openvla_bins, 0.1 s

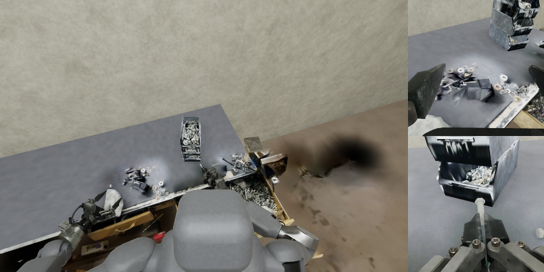R -9 190 1273, -45 -43 78, 87 -39 29, 6. L -423 275 1001, 41 -54 74, 91 29 -29, 88. Camera 1166, -1 -62 -79

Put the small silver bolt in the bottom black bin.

118 123 131 132 126 130 0 128 128 128 128 128 128 255
